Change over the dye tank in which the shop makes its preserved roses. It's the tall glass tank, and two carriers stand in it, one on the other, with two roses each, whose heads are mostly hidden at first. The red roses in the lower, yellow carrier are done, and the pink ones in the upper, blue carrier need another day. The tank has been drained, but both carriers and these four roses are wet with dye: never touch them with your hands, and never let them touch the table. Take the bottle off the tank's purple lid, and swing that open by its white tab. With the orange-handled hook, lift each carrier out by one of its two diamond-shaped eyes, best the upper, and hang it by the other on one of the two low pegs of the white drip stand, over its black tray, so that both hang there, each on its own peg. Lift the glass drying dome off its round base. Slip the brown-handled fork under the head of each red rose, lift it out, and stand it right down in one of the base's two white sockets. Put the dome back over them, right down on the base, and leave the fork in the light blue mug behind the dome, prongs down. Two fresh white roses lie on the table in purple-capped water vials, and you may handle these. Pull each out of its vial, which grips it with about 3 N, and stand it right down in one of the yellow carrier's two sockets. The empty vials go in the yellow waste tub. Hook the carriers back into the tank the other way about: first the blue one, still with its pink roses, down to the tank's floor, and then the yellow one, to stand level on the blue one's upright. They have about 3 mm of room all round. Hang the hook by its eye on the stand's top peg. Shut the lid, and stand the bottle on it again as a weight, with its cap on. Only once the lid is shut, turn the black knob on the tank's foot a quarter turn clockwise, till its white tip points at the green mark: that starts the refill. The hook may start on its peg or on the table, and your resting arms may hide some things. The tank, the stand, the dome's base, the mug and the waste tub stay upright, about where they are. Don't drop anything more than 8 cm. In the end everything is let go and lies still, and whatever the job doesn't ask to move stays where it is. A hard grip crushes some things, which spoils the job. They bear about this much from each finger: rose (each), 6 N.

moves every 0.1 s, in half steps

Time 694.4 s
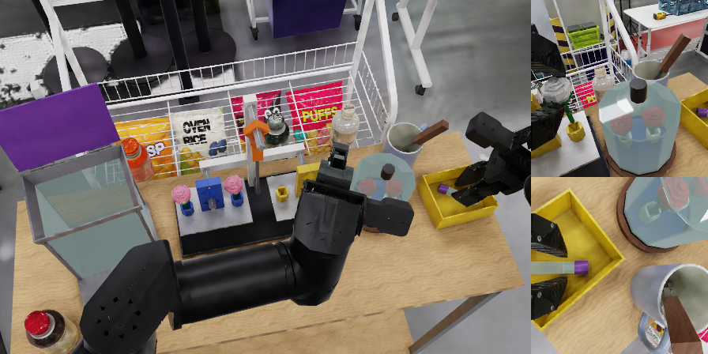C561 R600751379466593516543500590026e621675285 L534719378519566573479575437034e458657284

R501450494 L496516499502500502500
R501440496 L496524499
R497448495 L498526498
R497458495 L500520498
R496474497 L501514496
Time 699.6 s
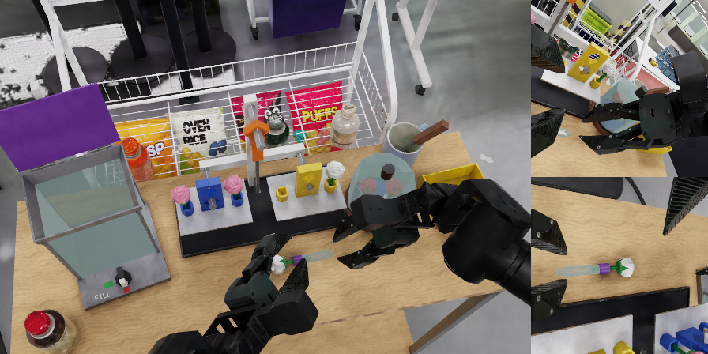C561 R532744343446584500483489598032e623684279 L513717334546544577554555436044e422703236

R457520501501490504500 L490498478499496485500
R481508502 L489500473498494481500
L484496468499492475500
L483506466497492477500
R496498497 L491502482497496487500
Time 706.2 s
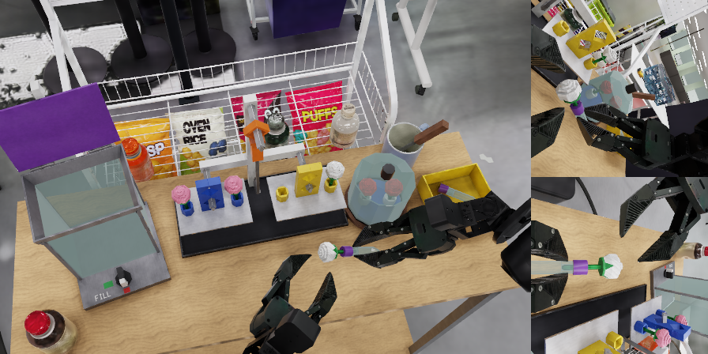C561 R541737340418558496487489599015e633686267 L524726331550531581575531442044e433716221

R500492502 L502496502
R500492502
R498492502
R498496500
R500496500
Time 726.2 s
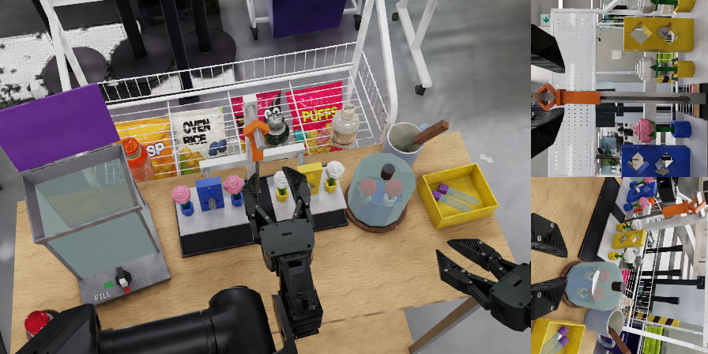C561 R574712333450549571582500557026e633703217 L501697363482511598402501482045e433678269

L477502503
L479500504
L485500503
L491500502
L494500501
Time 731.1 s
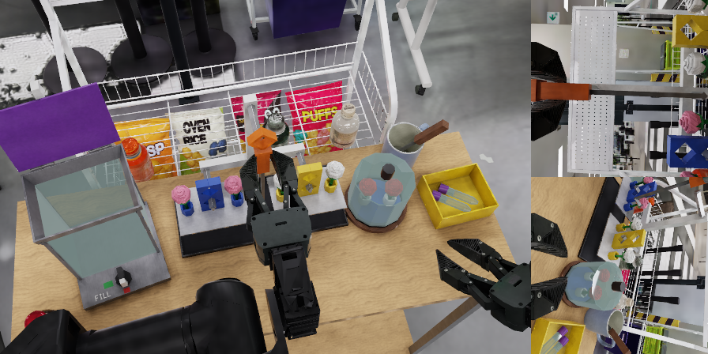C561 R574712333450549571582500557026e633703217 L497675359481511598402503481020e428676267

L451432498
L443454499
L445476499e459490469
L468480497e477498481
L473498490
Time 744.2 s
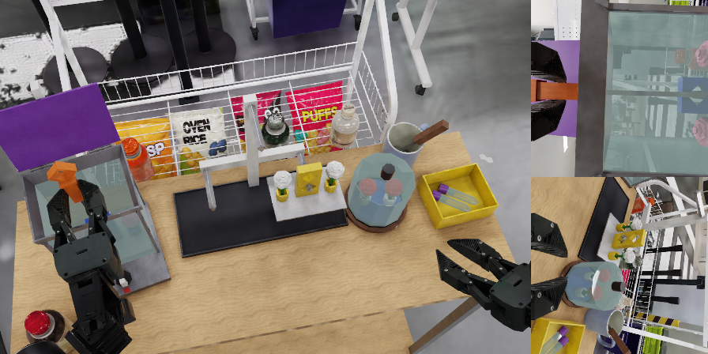C561 R574712333450549571582500557026e633703217 L421690353464509593407503464020e397667223

L502510498
L504508499
L504508499
L504508499
L502508498
L502506498
L502504498
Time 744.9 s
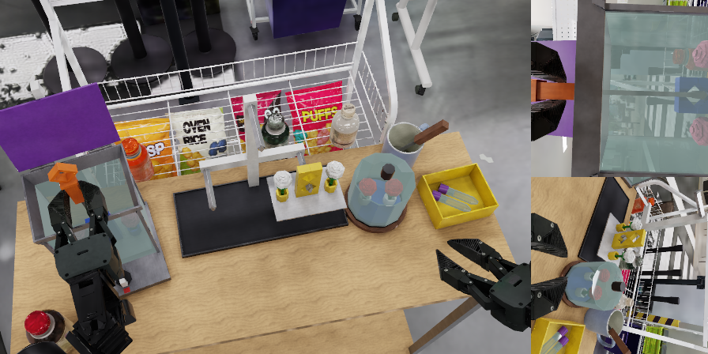C561 R574712333450549571582500557026e633703217 L422691352465510593407503464020e397667223

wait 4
L504500489
L509498475
L512496470
L512496472
L511498476
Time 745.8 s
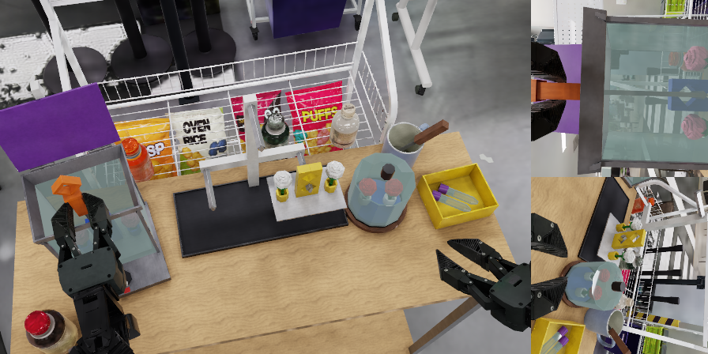C561 R574712333450549571582500557026e633703217 L424691347465511593407502464020e396666220

L509498477
L505486487
L501474496
L500452502
L500440502
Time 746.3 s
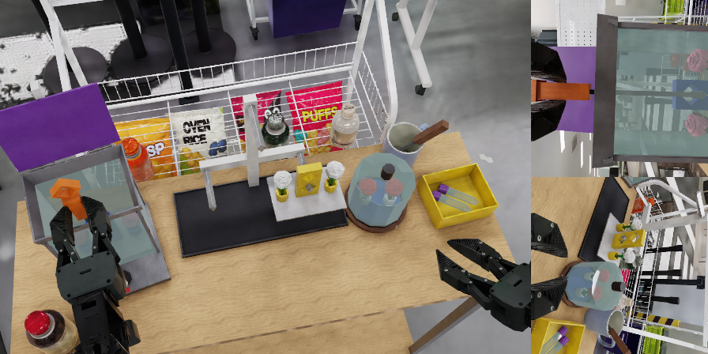C561 R574712333450549571582500557026e633703217 L425687344465512593407502464020e395664218

L500456502
L500480502
L498494502
L498494502
L498496500
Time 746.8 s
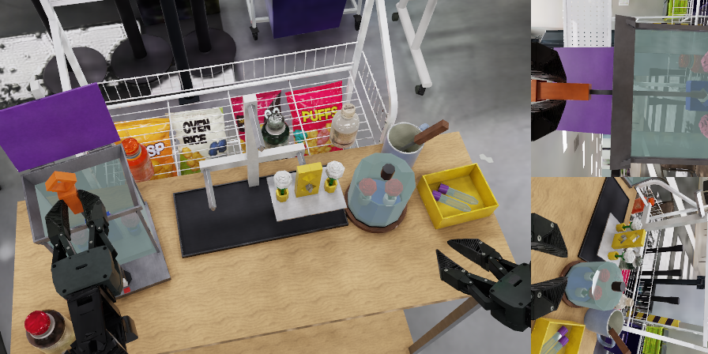C561 R574712333450549571582500557026e633703217 L425683344465511593407503464020e395662218

hold
hold
L500454502
L500410502
L502378502
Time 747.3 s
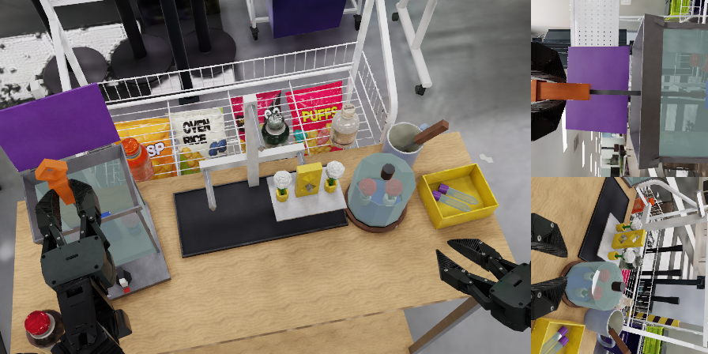C561 R574712333450549571582500557026e633703217 L425672345465511593407503464020e394659217

L504386501
L502388502
L500386502
L527422508
L554458513
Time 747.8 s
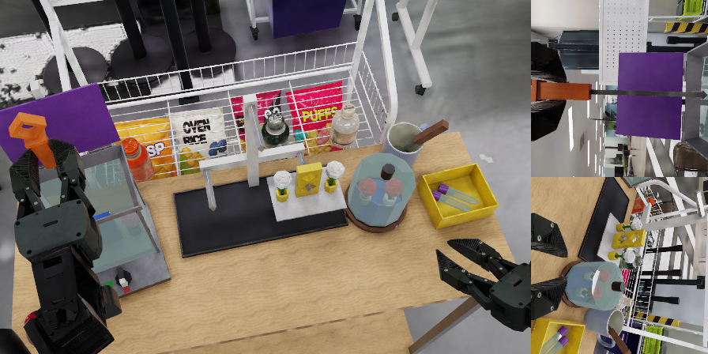C561 R574712333450549571582500557026e633703217 L429648345464510593407503464020e395653222

L556492514500504500490
L552494513
L558500514500502502490
L572504517
L543504511
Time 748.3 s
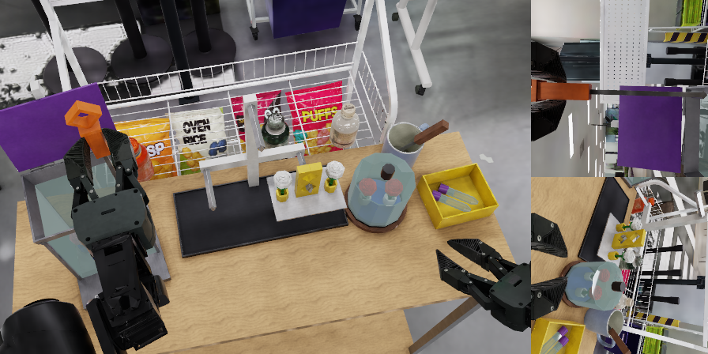C561 R574712333450549571582500557026e633703217 L444647349467510594406502466020e399656237

L545504511500504500490
L556504516
L570506516498504500490
L543504511
L541506510
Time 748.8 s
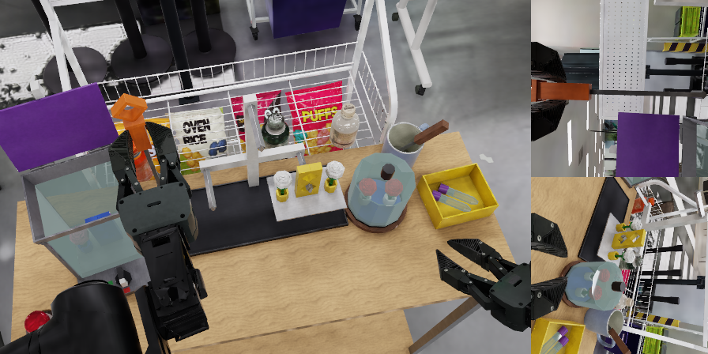C561 R574712333450549571582500557026e633703217 L458648351469510595405503469020e405658248

L556510516500502500490
L574512517
L539508510
L541512510500502502490
L554516513500502502490
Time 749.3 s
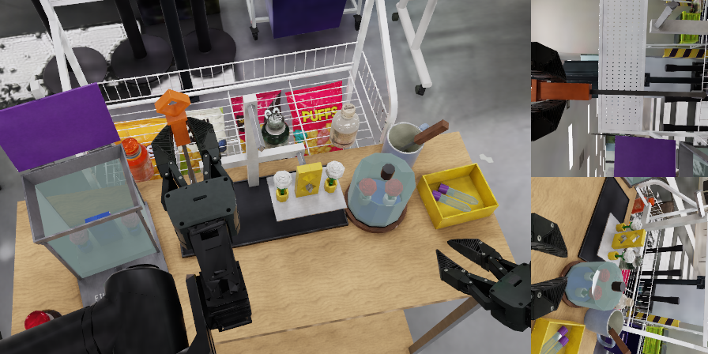C561 R574712333450549571582500557026e633703217 L472650354471509595404502471020e413660259

L571522514
L539514510498502500490
L539520510
L553526511500502500490
L571536512
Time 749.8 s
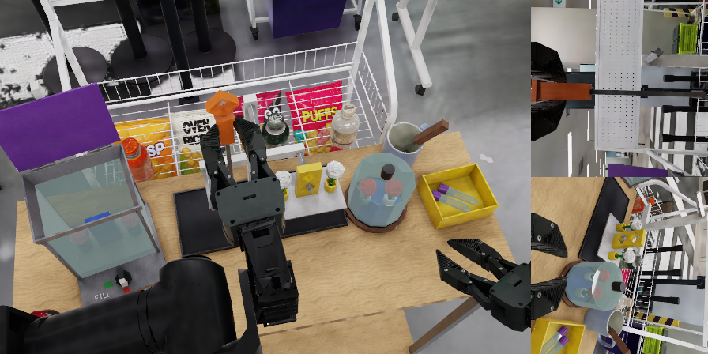C561 R574712333450549571582500557026e633703217 L487653357474509596404502474020e423662268

L539526510
L539524510498502500490
L551528510498504500490
L567538510
L539526508
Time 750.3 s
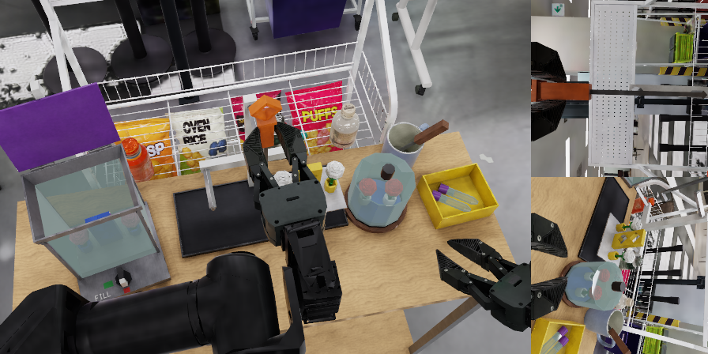C561 R574712333450549571582500557026e633703217 L500659359477509597403502476020e434666274

L541524510500502502490
L552526513
L565534511498504500490
L541524508
L531520508
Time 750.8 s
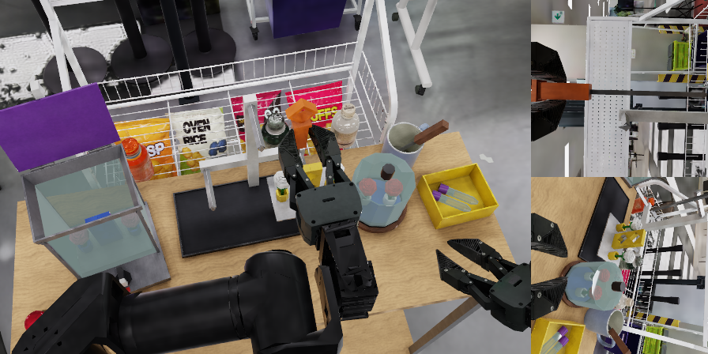C561 R574712333450549571582500557026e633703217 L512663361479509597402502478020e443668278

L533518507
L531518506
L523514507498502502490
L519514506
L518512504
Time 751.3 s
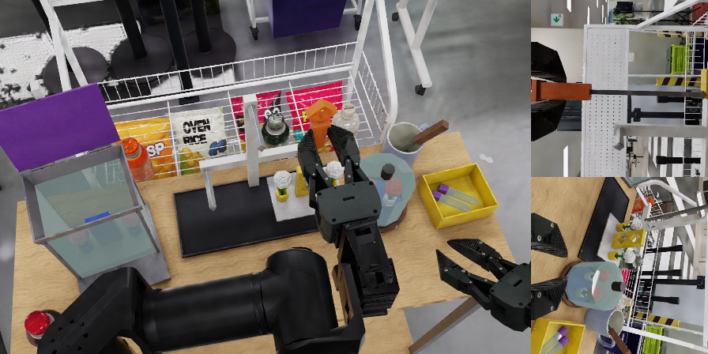C561 R574712333450549571582500557026e633703217 L519665363480509597402502479020e449669279

L516510503
L512510502
L514512503
L514512503
L508510502
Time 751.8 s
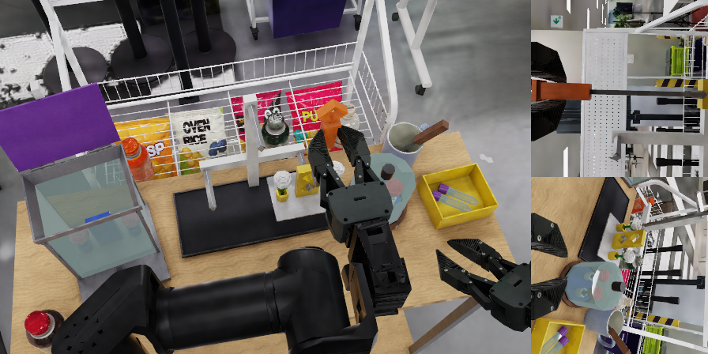C561 R574712333450549571582500557026e633703217 L522666363480509597402502479020e452669280

L502508500
L500506502
L500506502
L500506500
L500504500
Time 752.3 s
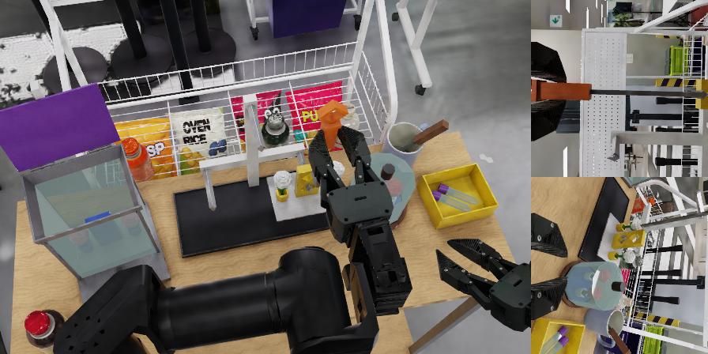C561 R574712333450549571582500557026e633703217 L522667363479509597402501479020e453670280

hold
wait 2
L500532500500502500490
L500562498500504500490
L498560498
L498536500
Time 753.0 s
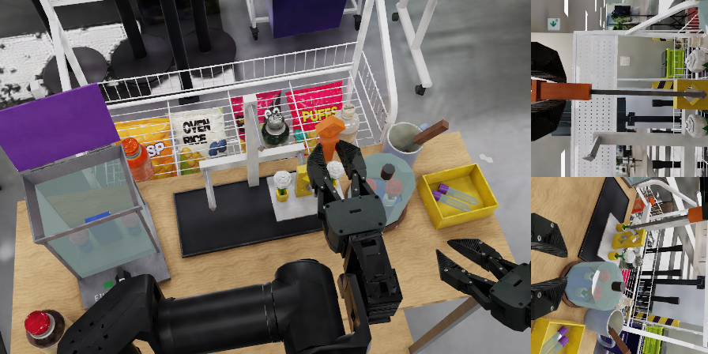C561 R574712333450549571582500557026e633703217 L523676363481509598402501481020e452674278

L498524502
L496520509
L494506517
L493498525
L492496531
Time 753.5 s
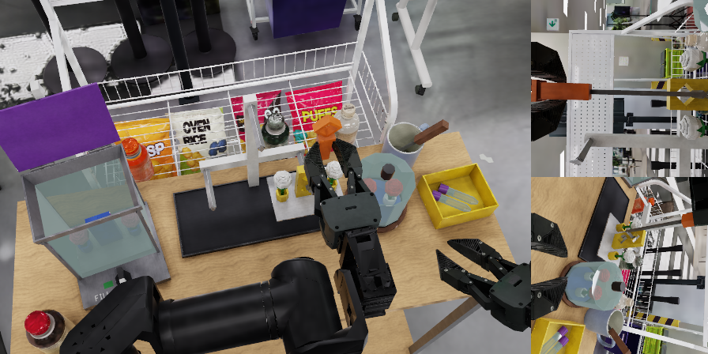C561 R574712333450549571582500557026e633703217 L522680367481510598402501481020e452676278

L490494537
L490494537
L493494523
L496482507
L502468502
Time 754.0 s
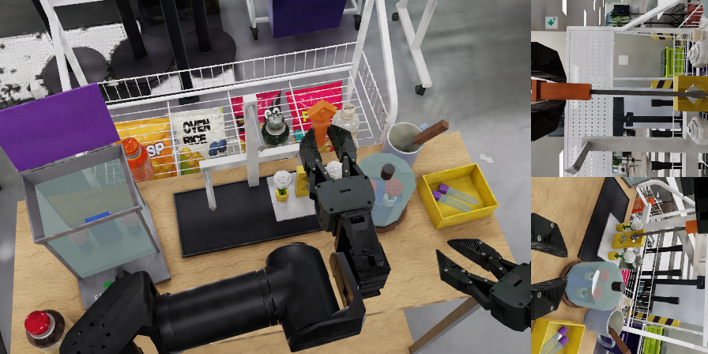C561 R574712333450549571582500557026e633703217 L520678372481510598402501481020e452674279

L502458500
L502460498
L502474498
L502480500
L502486500
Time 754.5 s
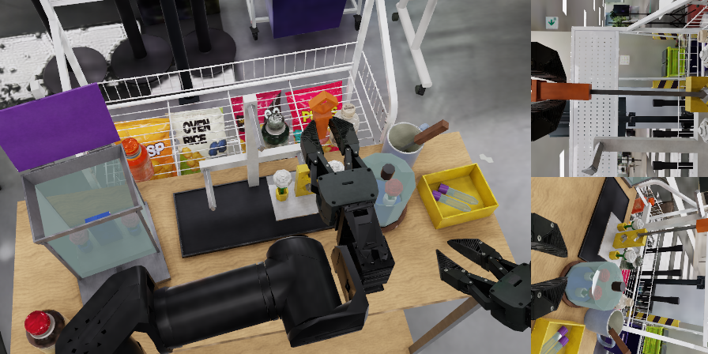C561 R574712333450549571582500557026e633703217 L521674372481510598402501481020e452672280

L500488500
L500488500
L500488500
L500490500
L500494500
hold
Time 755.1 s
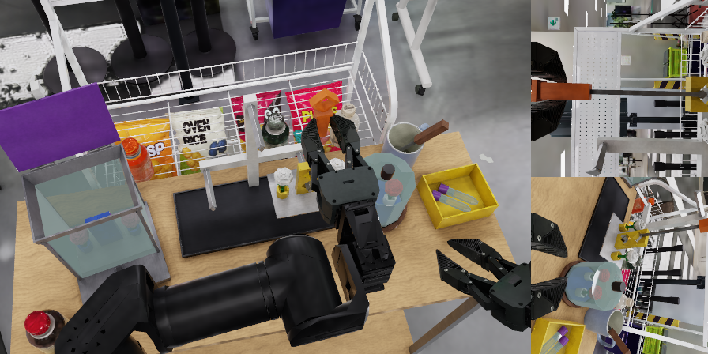C561 R574712333450549571582500557026e633703217 L521672372481510598402501481020e452671280

hold
hold
L500500488
L503500474500498500490
L509502467
L513504466
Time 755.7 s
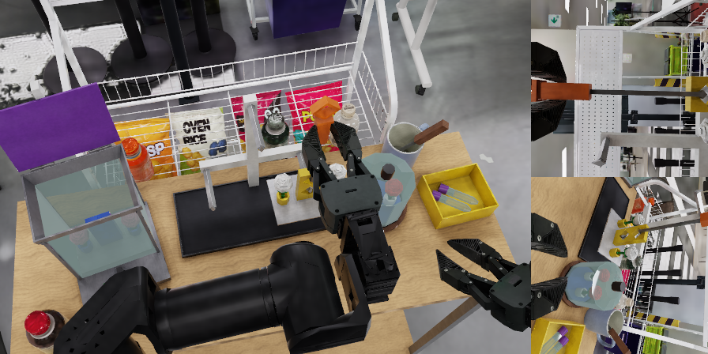C561 R574712333450549571582500557026e633703217 L521671368480509597402502480020e452671280

L514506454
L514506444
L518502434
L516496430
L514500450
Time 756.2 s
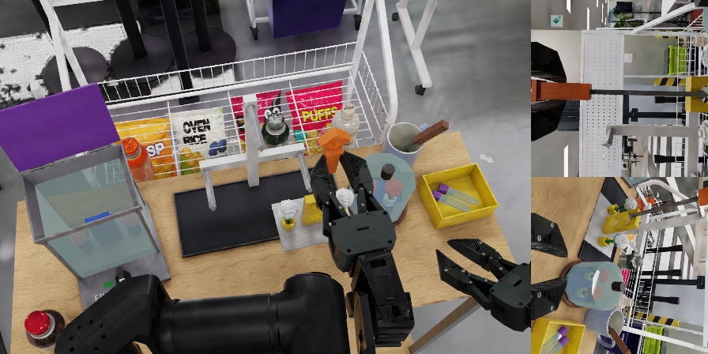C561 R574712333450549571582500557026e633703217 L523670353480509597402502479020e451672279

L501464474498508500490
L486422487498510500490
L467388493502510498490e453448499
L456396495502510498490
L437408497502508498490
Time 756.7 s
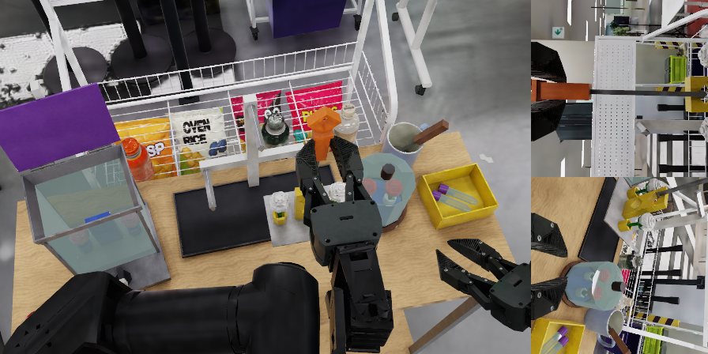C561 R574712333450549571582500557026e633703217 L516651350488511599401502487020e441663278

L427414497502506500490
L416422499
L414426501502498498490
L410434502502496498490
L405438503502494500490e434450452
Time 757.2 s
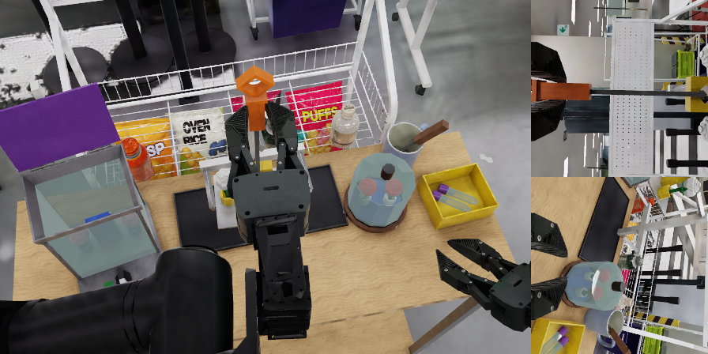C561 R574712333450549571582500557026e633703217 L494633351487511599401502487020e424652269

L416450503502492500490e446454456
L430460504502492500490
L438472504500494500490
L458478504
L454484505500496498490
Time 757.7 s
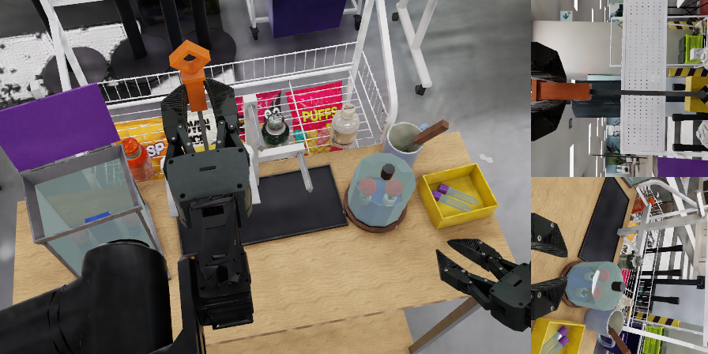C561 R574712333450549571582500557026e633703217 L478625351482510598402502482020e414645261

L442488506498494500490
L425480507500490500490
L456488503e479484473
L454496505500496498490e478490469
L442500504500494500490
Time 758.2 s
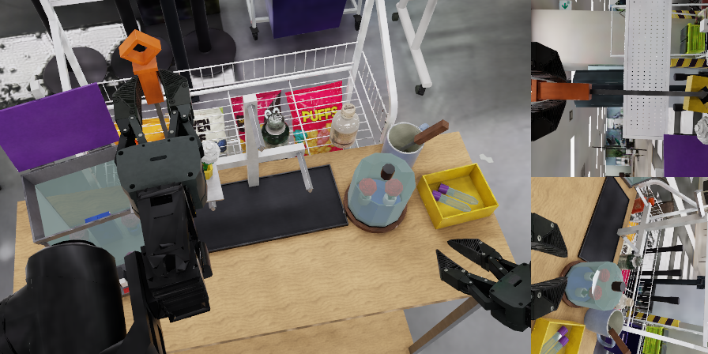C561 R574712333450549571582500557026e633703217 L466622352478509597402502478020e408643254

L425502505498492500490
L454502505
L450506506498494498490
L438510506500492500490
L421508506500490500490
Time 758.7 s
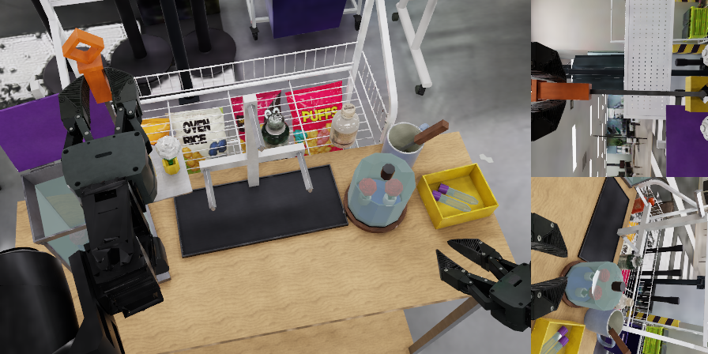C561 R574712333450549571582500557026e633703217 L449622352472509595404501472020e403644245

L452508504
L448506506498494498490
L435508507498492500490
L425508505500490500490
L452508504
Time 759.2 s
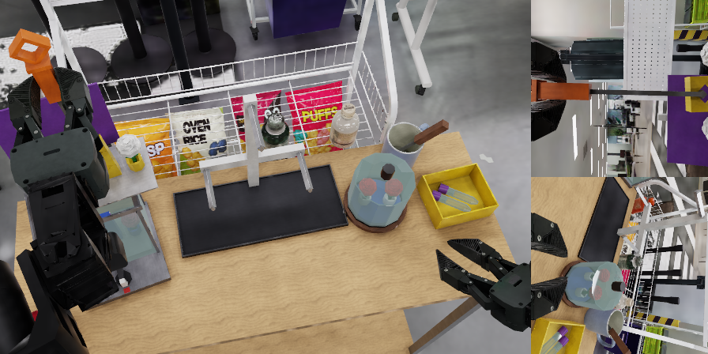C561 R574712333450549571582500557026e633703217 L434623353467509594406501466020e399645237

L460514504
L463514503500498498490
L463516503
L471512502
L475512503
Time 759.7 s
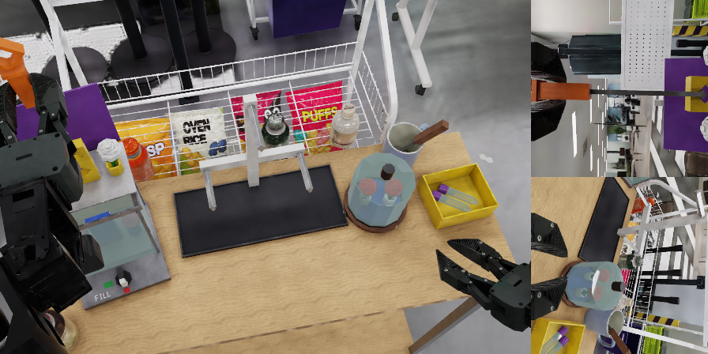C561 R574712333450549571582500557026e633703217 L427626353466509594406501466020e397647232

L479510502
L481510502498498500490
L481508502
L483508503
L481510502
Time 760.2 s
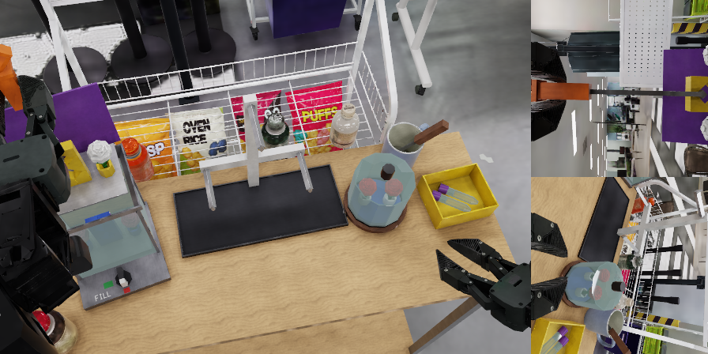C561 R574712333450549571582500557026e633703217 L423627353465510593406501465020e396647230

L487510503
L493506503
L497504504
L497504504
L497504504
L497504504
L498504502
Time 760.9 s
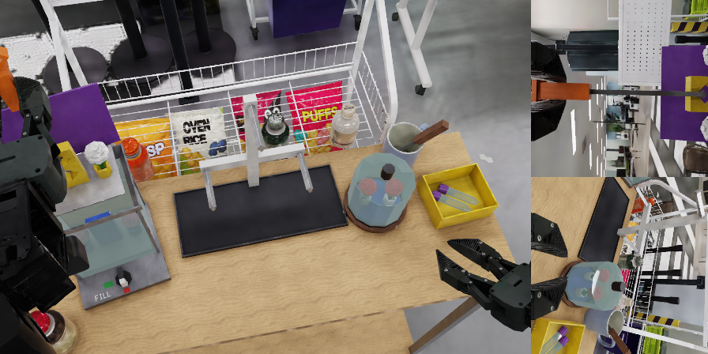C561 R574712333450549571582500557026e633703217 L422628354465510593406501465020e396647229

hold
hold
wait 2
L501512496
L501526494
L505542495
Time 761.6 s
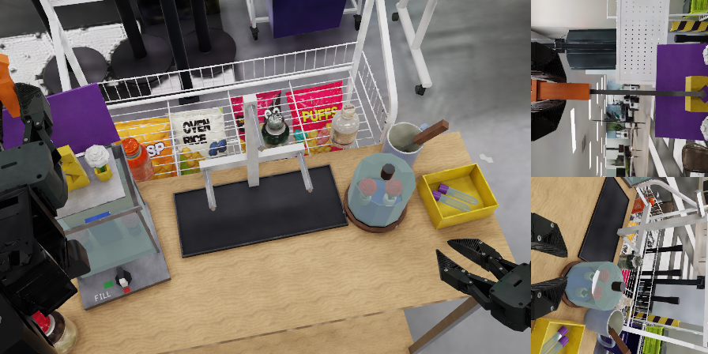C561 R574712333450549571582500557026e633703217 L421631353465510593407502464020e396648228

L507550497
L507562497
L507572497
L506578499
L506576499
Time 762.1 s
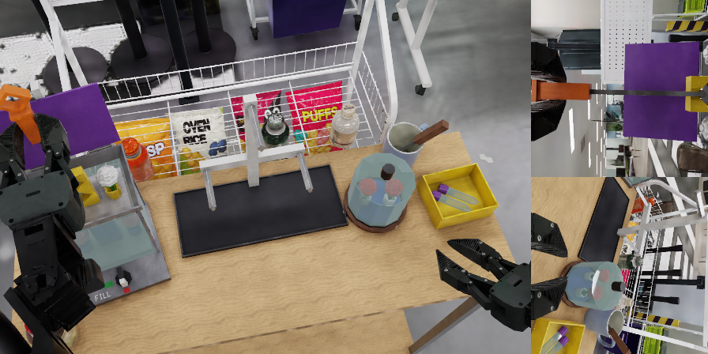C561 R574712333450549571582500557026e633703217 L421647353465510593407501464020e395653224

L506564499
L506554499
L504544499
L505532497
L504526499
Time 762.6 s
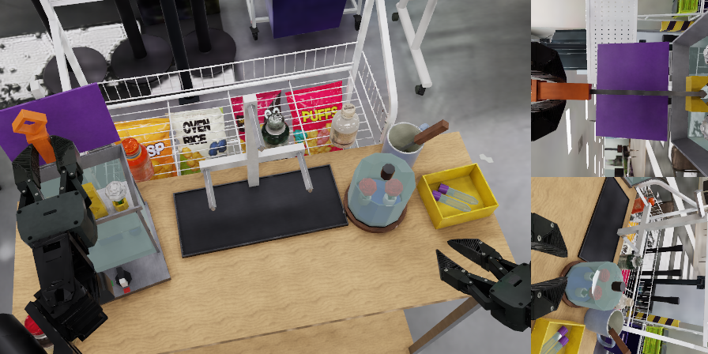C561 R574712333450549571582500557026e633703217 L422659353465510593407501464020e395656222

L504522499
L504522499
L504512499
L504512499
L504516499
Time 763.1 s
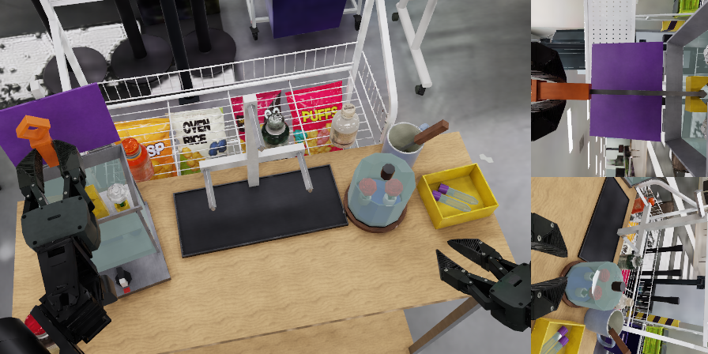C561 R574712333450549571582500557026e633703217 L422661353465509593407502464020e395657222

L504522499
L504524499
L502522498
L502514498
L502510498
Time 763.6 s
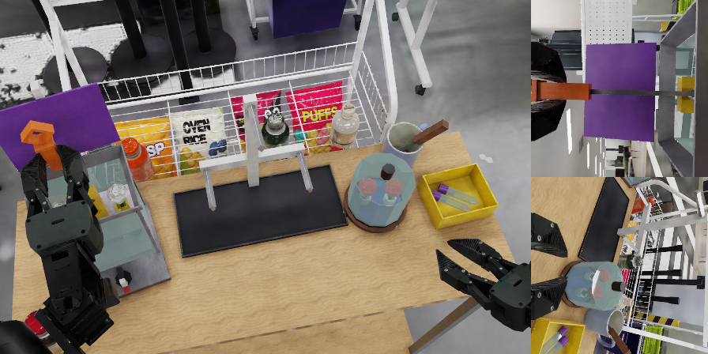C561 R574712333450549571582500557026e633703217 L422664353465509593406502465020e395658222

L502508498
L502508500
L502508500
L502508498
L502506498
L502504500
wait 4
L505500487
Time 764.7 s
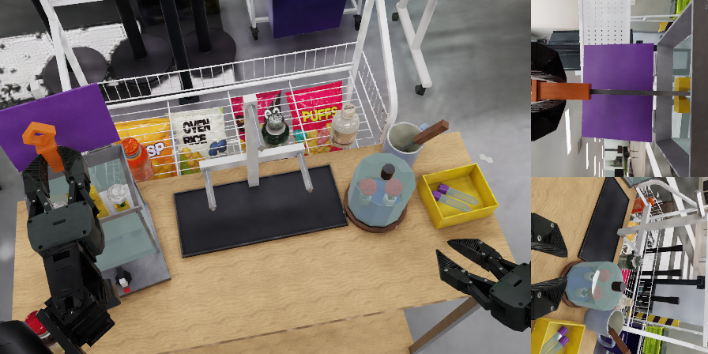C561 R574712333450549571582500557026e633703217 L422665352465510593406501465020e395658222

L509500475
L512500470
L514500470
L513500474
L511498478
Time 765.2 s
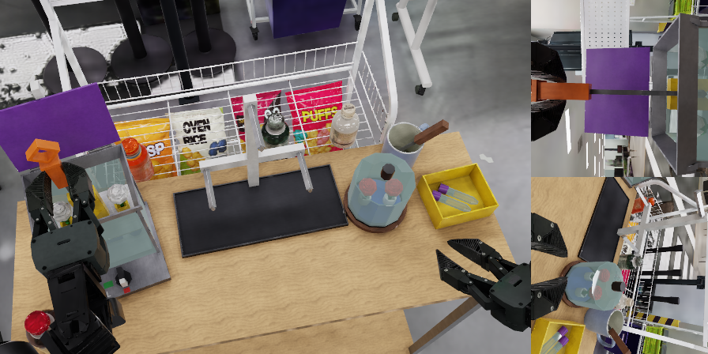C561 R574712333450549571582500557026e633703217 L425665346465510593406501465020e394656218

L505486487
L503476496
L500452500
L500440500
L500456500
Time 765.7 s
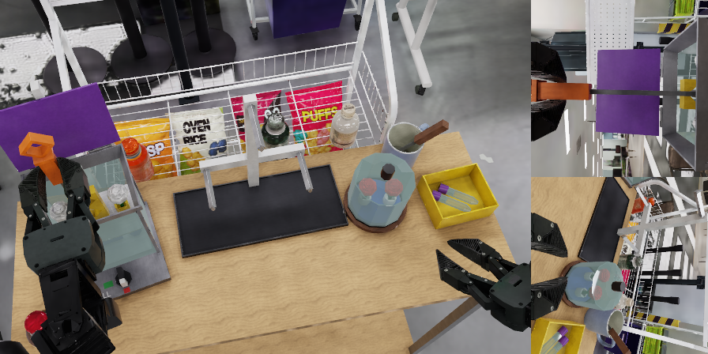C561 R574712333450549571582500557026e633703217 L425658345465511593406501465020e394654218

L500480500
L500496500
L500496500
L500496500
L500496500
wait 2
L507464504
L513430507
L536440514
